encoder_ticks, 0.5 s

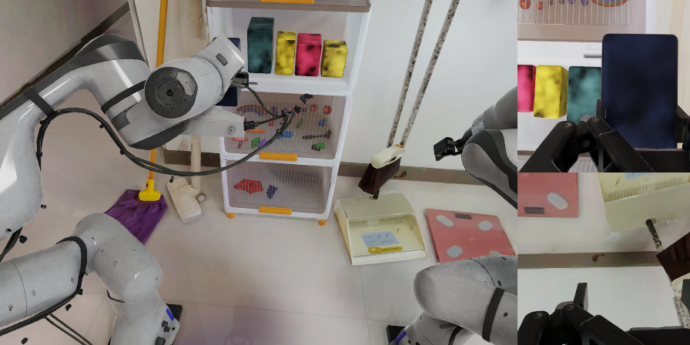R joints 15 -67 -19 -160 -23 123 8, 350 -432 408, 50 1 -87, -1 100 0, 88. L joints -37 -65 -12 -145 41 128 -59, 301 178 640, 92 -3 -38, 2 100 -2, 60. Camera -424 30 1002, 74 7 -66, 9 -100 1
2221,1281,1830,229,1791,3451,2141,88,1623,1305,1911,396,2514,3499,1373,60

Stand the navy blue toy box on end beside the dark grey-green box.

2221,1281,1830,229,1791,3451,2141,89,1633,1337,1918,427,2537,3493,1372,20
